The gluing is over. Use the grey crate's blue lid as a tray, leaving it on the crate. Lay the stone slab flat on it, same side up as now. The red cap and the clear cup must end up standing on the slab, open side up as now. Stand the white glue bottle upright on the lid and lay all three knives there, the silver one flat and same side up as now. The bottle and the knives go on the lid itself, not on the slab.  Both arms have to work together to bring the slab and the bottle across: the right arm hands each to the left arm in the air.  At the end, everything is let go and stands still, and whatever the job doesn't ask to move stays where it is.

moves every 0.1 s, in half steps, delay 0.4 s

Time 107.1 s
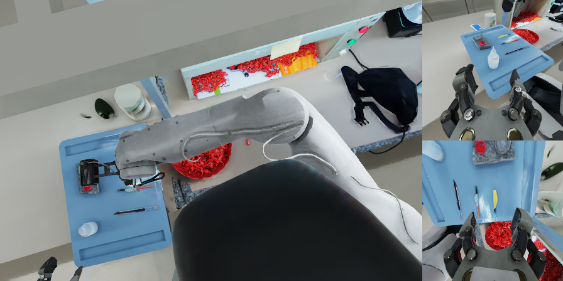C580 R430702268457590492483501598080e530620288 L395707197522527594597499477074e401615156

done
